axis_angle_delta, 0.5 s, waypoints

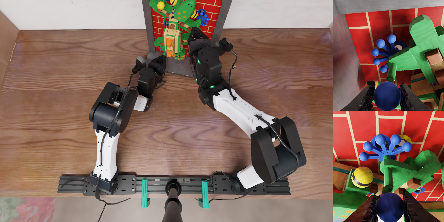R 496 -75 288, 99 11 -6, -5 -9 -100, 24. L 528 45 82, 92 -36 -16, 12 -14 98, 23. Camera 0 21 873, 34 1 -94, 0 -100 -1

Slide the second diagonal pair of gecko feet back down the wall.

right position: 0.8 -0.7 1.5; rotation: 0.29 -0.84 -0.46 2.9; gripper: 1.2
left position: 0.4 0.0 1.0; rotation: -0.40 -0.88 0.24 2.0; gripper: 1.2
